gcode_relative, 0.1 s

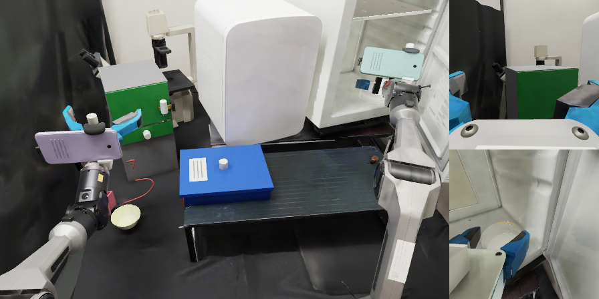R 650 -559 276, 86 -40 -32, -42 -91 -1, 92. L 526 253 332, 96 -4 28, -4 -100 -2, 135. Camera -219 32 744, 79 -9 -61, -12 -99 -1

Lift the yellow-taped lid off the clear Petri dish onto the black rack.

T1 G91 G1 X0.1 Y0.5 Z1.9 A0.0 B0.0 C0.0 S88.7
